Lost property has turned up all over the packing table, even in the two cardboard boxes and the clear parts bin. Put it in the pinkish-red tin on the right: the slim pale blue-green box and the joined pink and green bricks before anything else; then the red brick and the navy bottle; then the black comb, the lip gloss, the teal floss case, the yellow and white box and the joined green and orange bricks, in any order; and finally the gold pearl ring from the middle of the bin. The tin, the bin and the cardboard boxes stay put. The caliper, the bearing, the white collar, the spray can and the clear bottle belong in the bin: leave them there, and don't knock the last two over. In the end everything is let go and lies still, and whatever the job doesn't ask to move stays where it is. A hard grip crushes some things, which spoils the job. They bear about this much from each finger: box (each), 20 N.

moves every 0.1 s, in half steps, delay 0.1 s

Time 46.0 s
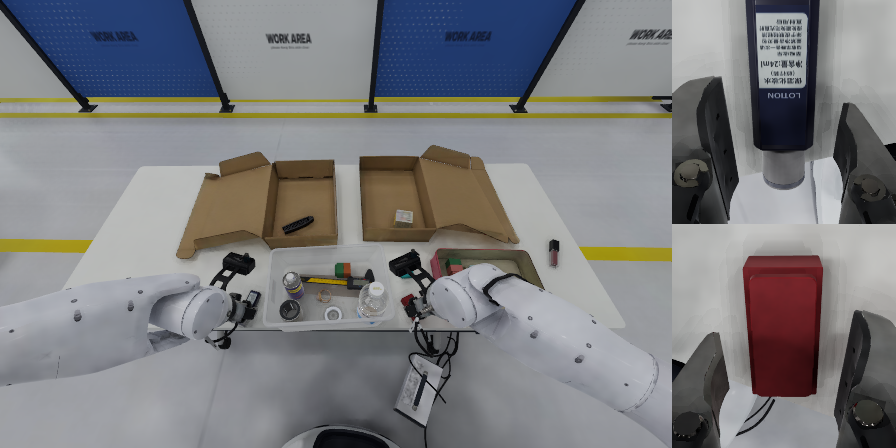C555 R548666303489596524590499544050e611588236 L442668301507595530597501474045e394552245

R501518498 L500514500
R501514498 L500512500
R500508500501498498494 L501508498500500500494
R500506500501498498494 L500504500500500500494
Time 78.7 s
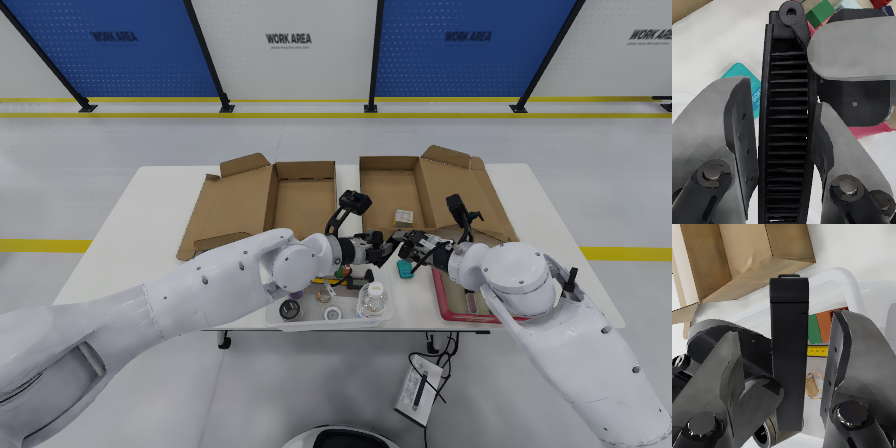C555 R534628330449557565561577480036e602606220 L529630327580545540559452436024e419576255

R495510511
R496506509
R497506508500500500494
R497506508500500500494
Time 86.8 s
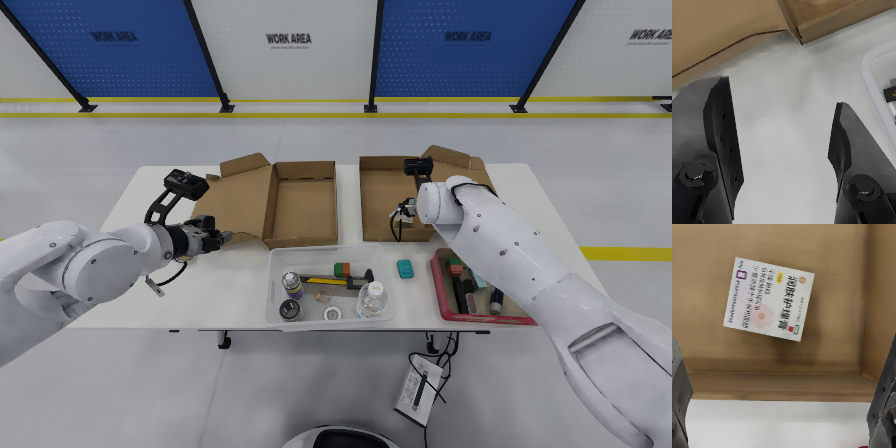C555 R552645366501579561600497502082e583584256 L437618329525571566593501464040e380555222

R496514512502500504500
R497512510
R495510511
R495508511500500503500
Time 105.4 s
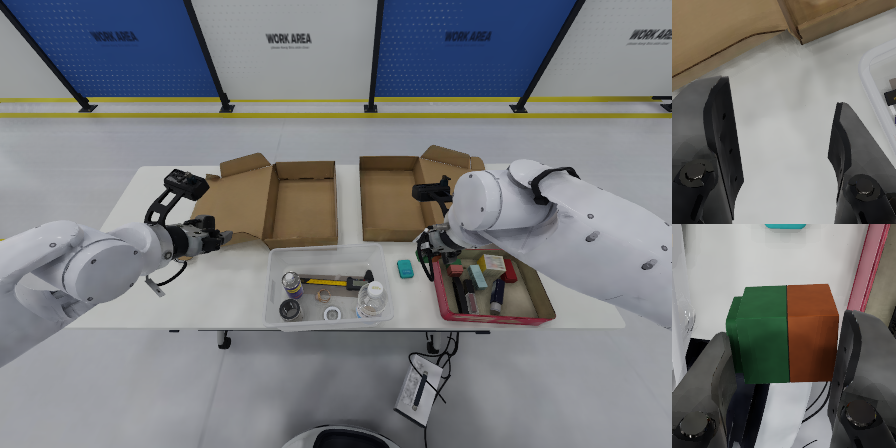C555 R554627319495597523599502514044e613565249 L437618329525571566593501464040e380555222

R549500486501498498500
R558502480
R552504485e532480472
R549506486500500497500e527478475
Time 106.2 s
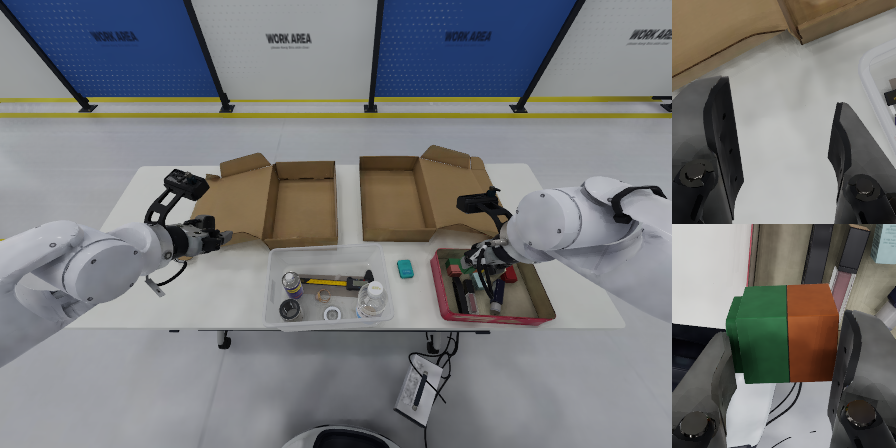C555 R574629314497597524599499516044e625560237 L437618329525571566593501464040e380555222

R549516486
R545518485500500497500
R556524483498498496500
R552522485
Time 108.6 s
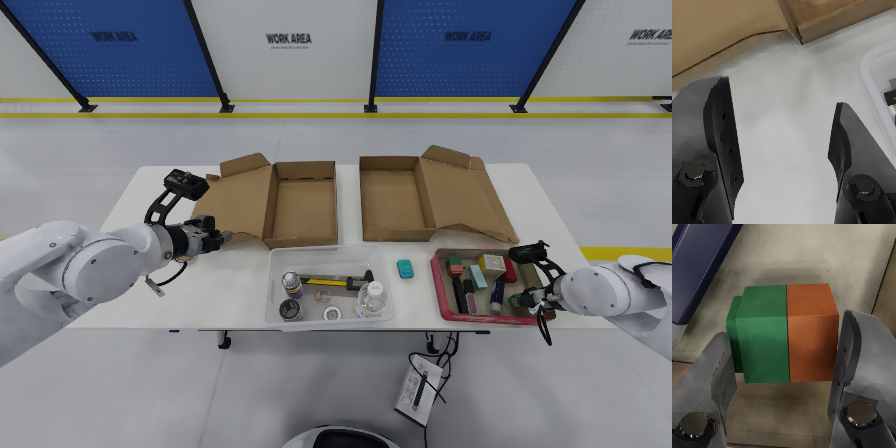C555 R614662305504597525598492516044e633564222 L437618329525571566593501464040e380555222

R501518498
R501512498
R501506498497500500514
R501500498497500500510
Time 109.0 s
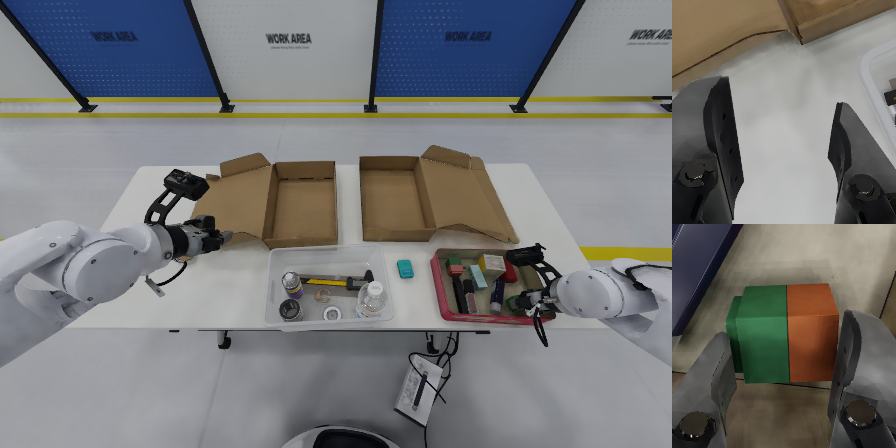C555 R614664304504597525598492516046e632565223 L437618329525571566593501464040e380555222

R500498500500500500507
hold
hold
hold
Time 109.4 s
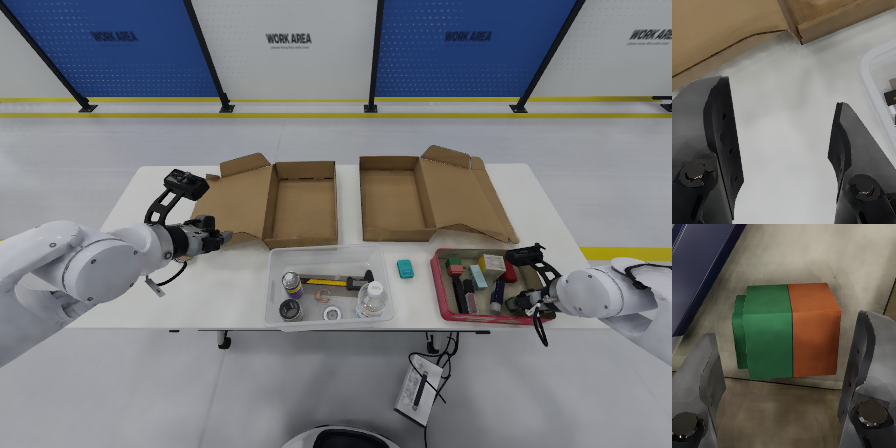C555 R614664304504597525598492516054e632564223 L437618329525571566593501464040e380555222

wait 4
R490476503
R480454508
R455440522497502500500
R436438531496502499500
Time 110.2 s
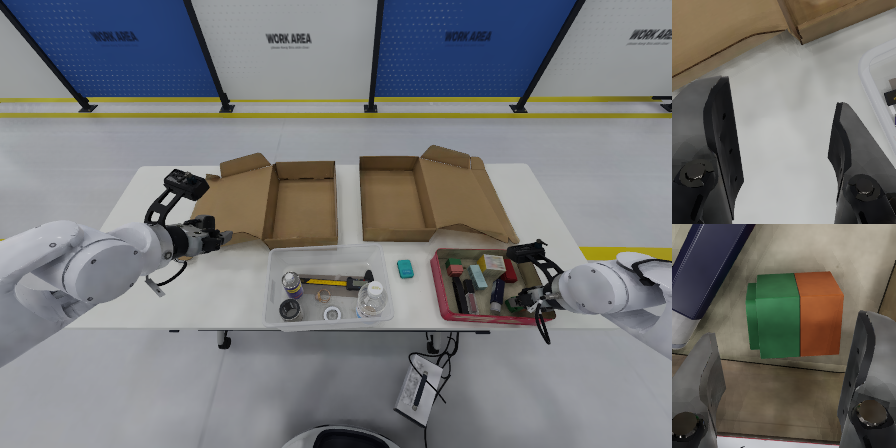C555 R611657305505597522599492514054e632563224 L437618329525571566593501464040e380555222

R425450537496500499500
R429462535497502500500
R455480522
R458486522498500499500
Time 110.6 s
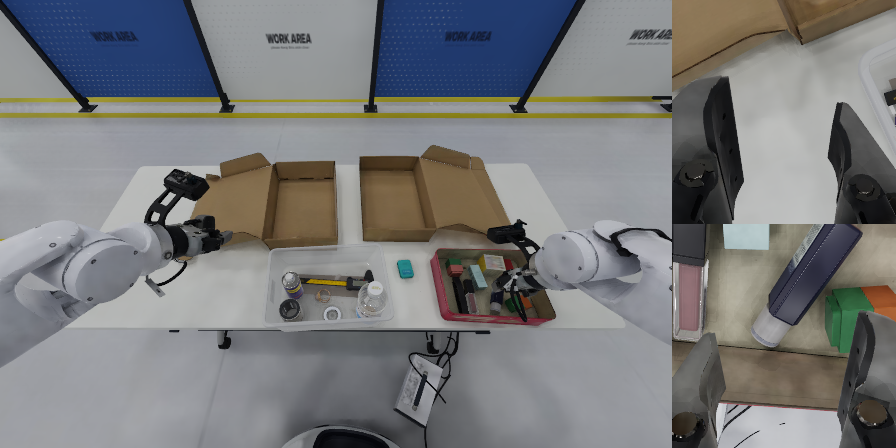C555 R598649311505598520599492514054e628564232 L437618329525571566593501464040e380555222

R444488524496502499500
R447488523
R452492522497502500500
R445494525
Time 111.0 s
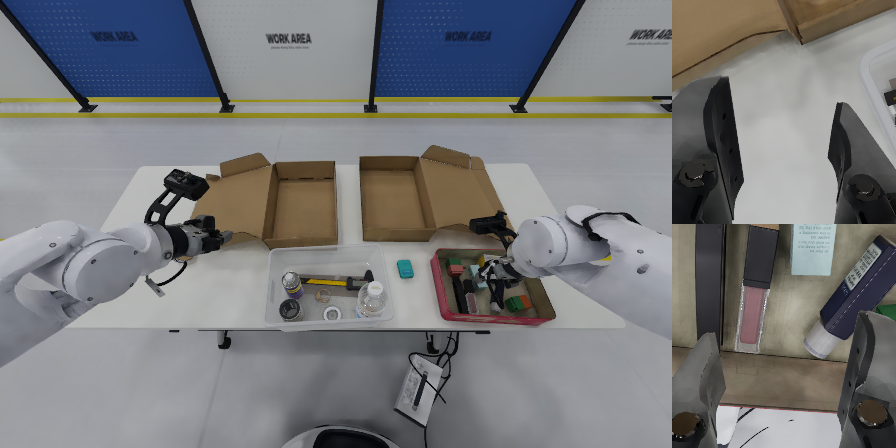C555 R589648315506598517599492512054e623565238 L437618329525571566593501464040e380555222

R456496520
R460500518497500500500
R448504522494502501500
R449502520
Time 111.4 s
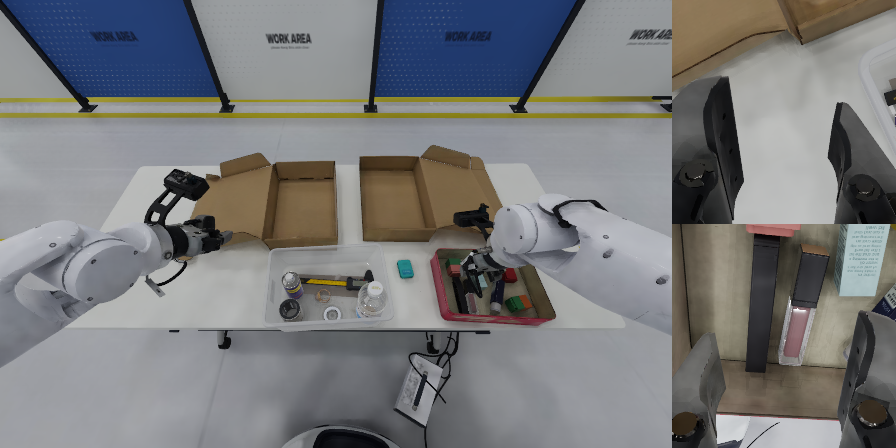C555 R578648319505599515599493512054e617566245 L437618329525571566593501464040e380555222

R454504519499502502500
R447508523498504503500
R454506516
R460508518
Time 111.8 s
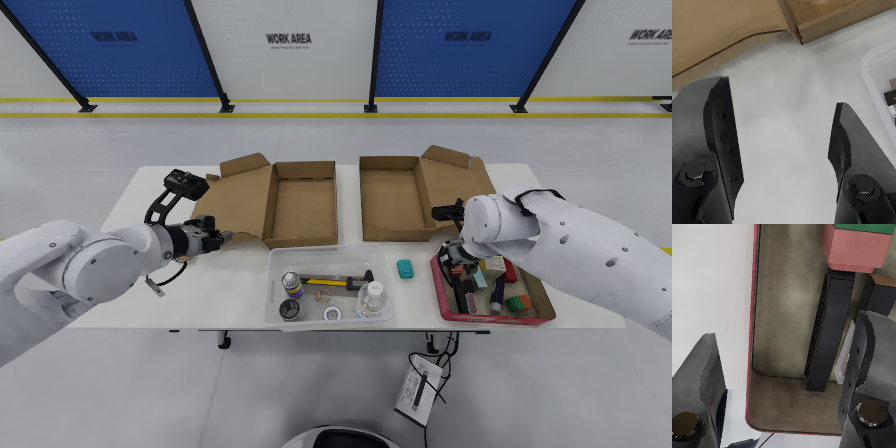C555 R568649323503599514599495512054e609568251 L437618329525571566593501464040e380555222

R447512523498502503500
R451510517
R462510515
R461514517499502502500
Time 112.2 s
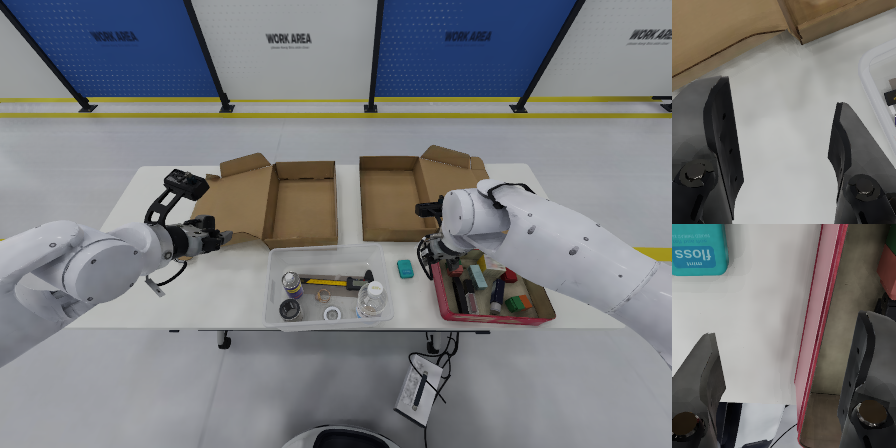C555 R560650326502599513599496510054e602570255 L437618329525571566593501464040e380555222

R451514517
R475510511
R481508509
R480508508e481496509
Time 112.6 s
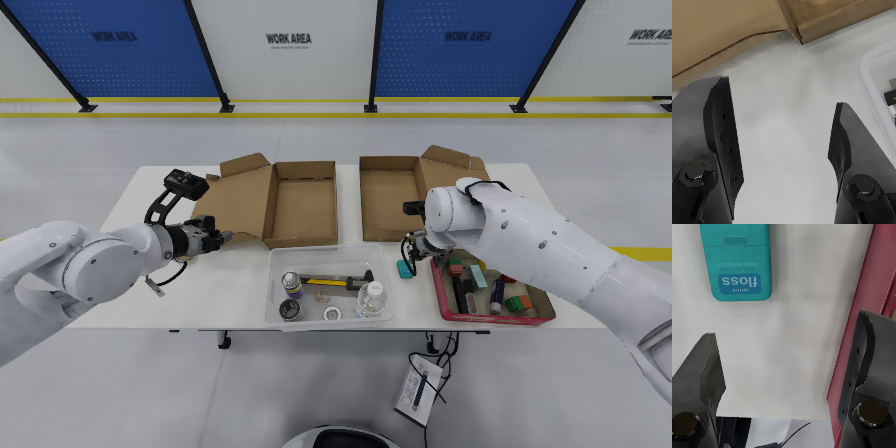C555 R554652329502599513599497510054e596571258 L437618329525571566593501464040e380555222

R475510507500500503500e480496511
R484508508
R490506507
R487506505
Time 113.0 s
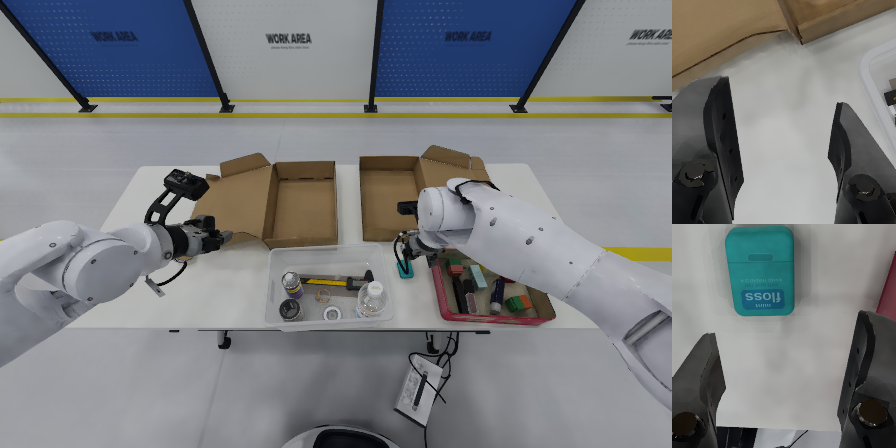C555 R550654330500599513599498510054e592570259 L437618329525571566593501464040e380555222

R485506504
R485508504
R489506502
R497504500
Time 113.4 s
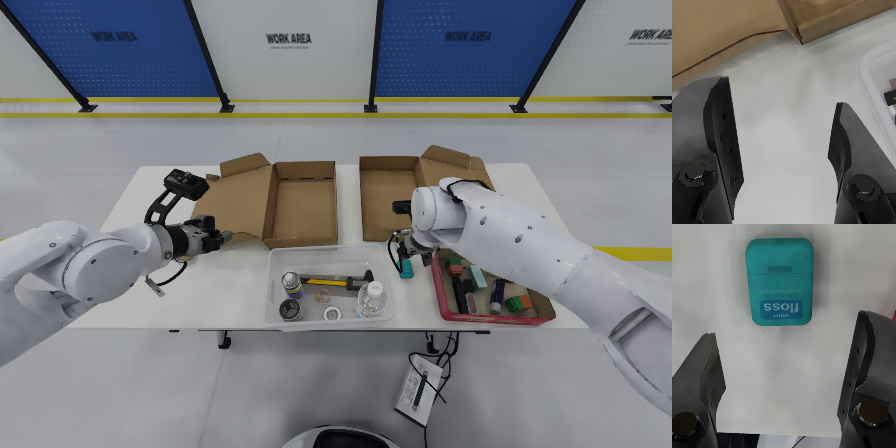C555 R547655331500599513599498510054e590571260 L437618329525571566593501464040e380555222

hold
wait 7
R499524502
R500542500
R501542496
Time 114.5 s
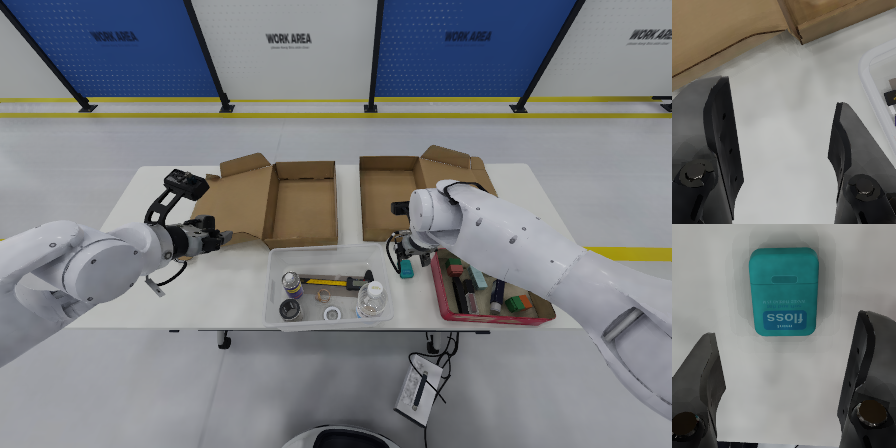C555 R547659331500599513599498510054e588572260 L437618329525571566593501464040e380555222

R502534497
R500528500
R501526498
R503520500
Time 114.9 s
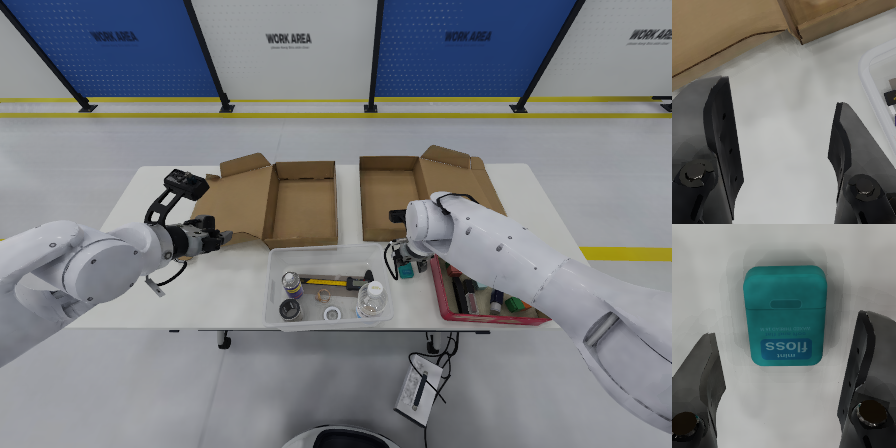C555 R547665331500599513599498510054e586575259 L437618329525571566593501464040e380555222

R503514500
R502512501
R500514500
R500514500
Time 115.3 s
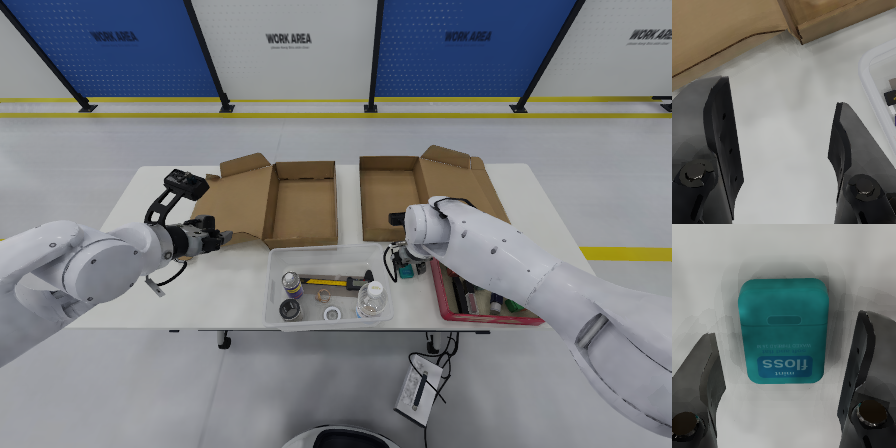C555 R547668331500599513599498510054e584577259 L437618329525571566593501464040e380555222

R503512500
R502506501500498500494
R502504501500498500494
R500502500500500500488
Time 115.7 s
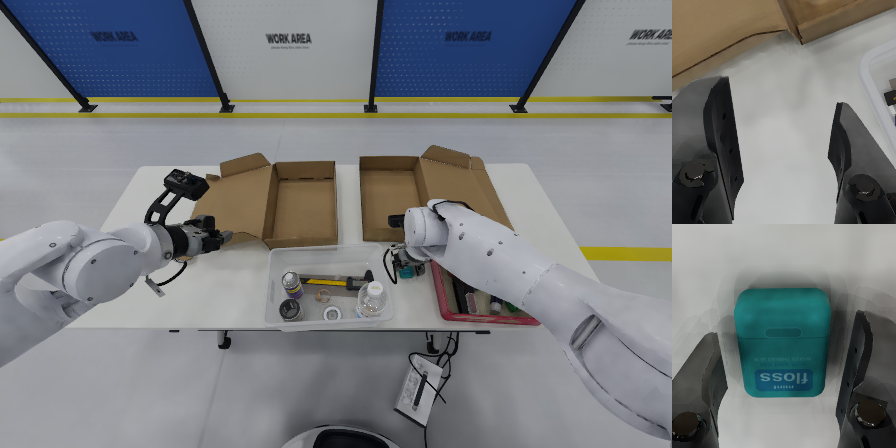C555 R547669331500599513599499511049e583577259 L437618329525571566593501464040e380555222

R500502500500500500488
R500500500500500500488
R500500500500500500488
R500500500500500500488
